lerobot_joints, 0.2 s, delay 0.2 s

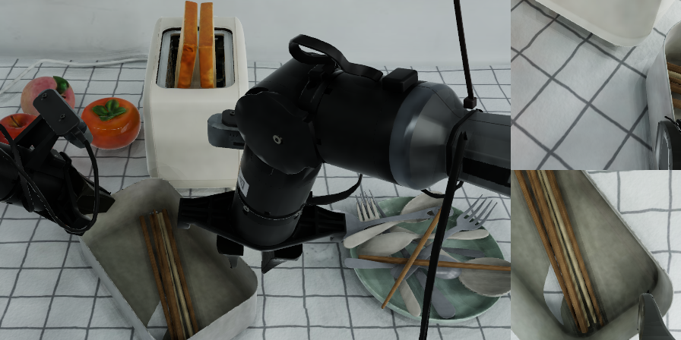R joints 45 116 -95 -6 58 51, 339 22 102, 21 12 -97, 0 -99 -12, 22. L joints 4 115 -69 -65 39 104, 452 199 56, 41 -53 -74, -79 -61 1, 2. Camera 12 30 520, 73 -2 -68, -1 -100 2
{"right_j1.pos": 44.8, "right_j2.pos": 116.4, "right_j3.pos": -95.5, "right_j4.pos": -5.7, "right_j5.pos": 58.1, "right_j6.pos": 50.6, "right_grip.pos": 22, "left_j1.pos": 3.5, "left_j2.pos": 115.1, "left_j3.pos": -69.1, "left_j4.pos": -64.8, "left_j5.pos": 39.1, "left_j6.pos": 104.2, "left_grip.pos": 2}

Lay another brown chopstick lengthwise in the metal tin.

{"right_j1.pos": 37.7, "right_j2.pos": 106.1, "right_j3.pos": -77.3, "right_j4.pos": -20.7, "right_j5.pos": 57.9, "right_j6.pos": 79.6, "right_grip.pos": 24, "left_j1.pos": 3.5, "left_j2.pos": 115.1, "left_j3.pos": -69.1, "left_j4.pos": -64.8, "left_j5.pos": 39.1, "left_j6.pos": 104.2, "left_grip.pos": 0}
